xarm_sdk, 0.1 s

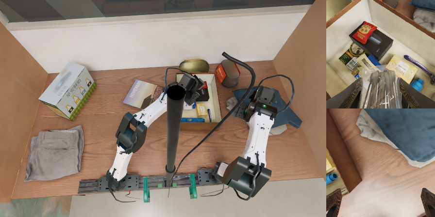R 249 -391 217, 35 -20 -91, -50 -87 0, 93. L 408 -162 184, 44 -52 -73, -79 -61 -5, 42. Camera -104 18 1007, 47 -2 -88, -6 -100 -2
right.set_servo_cartesian([249.0, -391.1, 217.1, -179.9, -23.9, -30.0])
right.set_gripper_position(837)
left.set_servo_cartesian([408.0, -162.4, 183.5, -176.5, -42.7, -55.1])
left.set_gripper_position(379)

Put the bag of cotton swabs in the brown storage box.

right.set_servo_cartesian([249.0, -391.2, 217.1, -179.9, -23.9, -29.9])
right.set_gripper_position(840)
left.set_servo_cartesian([403.6, -192.7, 180.2, -176.4, -43.6, -51.6])
left.set_gripper_position(349)
